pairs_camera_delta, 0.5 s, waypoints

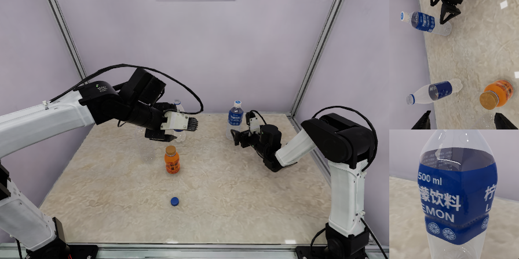R 214 -2 857, -36 -47 81, 93 -24 27, 93. L -62 -8 586, 48 21 85, -16 98 -15, 58. Camera 652, -1 -76 -65

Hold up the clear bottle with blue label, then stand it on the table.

R: position x=-21 y=-31 z=+47 rotation rx=+3.2 ry=-0.6 rz=+1.4 grip=+1 | L: grip=+1
